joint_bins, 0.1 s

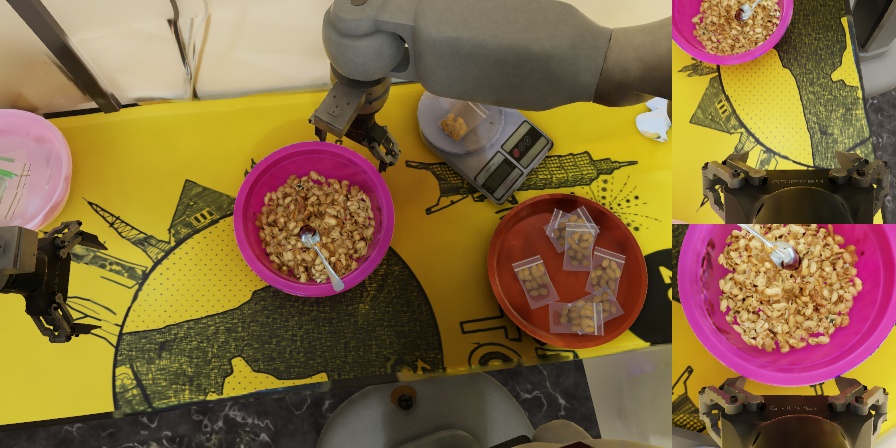R joints 14 80 -70 61 3 -9 -75, 537 1 62, -6 7 -100, 76 65 0, 102. L joints 112 31 -45 -89 -34 -13 61, 430 392 162, -4 -25 -97, -95 30 -3, 102. Camera 209 134 868, 27 -9 -96, -33 -94 -1

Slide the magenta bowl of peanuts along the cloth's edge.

127 129 129 131 129 126 128 255 128 128 128 128 128 128 128 255
